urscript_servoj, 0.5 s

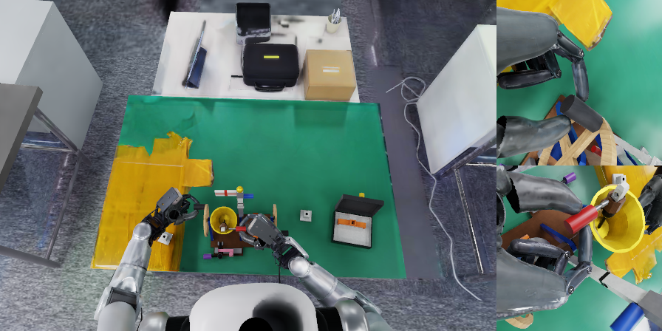R joints -18 -10 49 -100 -1 -9 27, 348 23 225, -1 93 -37, 100 -3 -9, 14, tips 63 135 59, 40 126 139, 26 99 68, 2 107 71, -20 113 68. L joints -26 20 -23 -62 20 -29 3, 452 182 145, -4 -98 -20, -100 3 9, 19, tips 47 -127 83, 6 -127 145, -8 -97 68, -29 -99 69, -49 -98 67. Camera 79 14 1326, 41 -2 -91, -3 -100 1
servoj([-0.3083, -0.1767, 0.8619, -1.7478, -0.0167, -0.1611, 0.4678]) # right
rq_move(221) # right
set_thumb([0.063, 0.135, 0.059]) # right
set_index([0.040, 0.126, 0.139]) # right
set_middle([0.026, 0.099, 0.068]) # right
set_ring([0.002, 0.107, 0.071]) # right
set_little([-0.020, 0.113, 0.068]) # right
servoj([-0.4526, 0.3412, -0.3975, -1.0741, 0.3425, -0.4981, 0.0508]) # left
rq_move(203) # left
set_thumb([0.047, -0.127, 0.083]) # left
set_index([0.006, -0.127, 0.145]) # left
set_middle([-0.008, -0.097, 0.068]) # left
set_ring([-0.029, -0.099, 0.069]) # left
set_little([-0.049, -0.098, 0.067]) # left

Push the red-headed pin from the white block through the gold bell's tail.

servoj([-0.3092, -0.1256, 0.8843, -1.7017, 0.0171, -0.1929, 0.4376]) # right
rq_move(255) # right
rq_move(255) # left
set_thumb([0.048, -0.126, 0.084]) # left
set_index([0.007, -0.126, 0.145]) # left
